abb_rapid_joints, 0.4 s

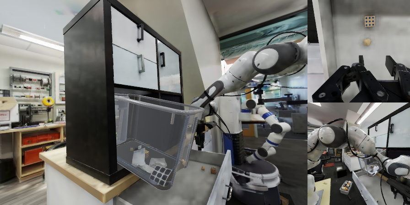R joints -30 44 -2 -83 2 128 -30, 619 -371 -5, 0 1 -100, 5 100 1, 46. Camera 376 518 284, 57 -82 4, -82 -57 -6
MoveAbsJ [-29.8,43.9,-1.6,-83.5,1.9,127.6,-30.0], vmax, fine, tool0;
g_MoveTo 46.3;

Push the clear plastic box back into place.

MoveAbsJ [-28.9,32.7,-2.5,-91.5,4.8,126.3,-17.4], vmax, fine, tool0;
g_MoveTo 45.7;
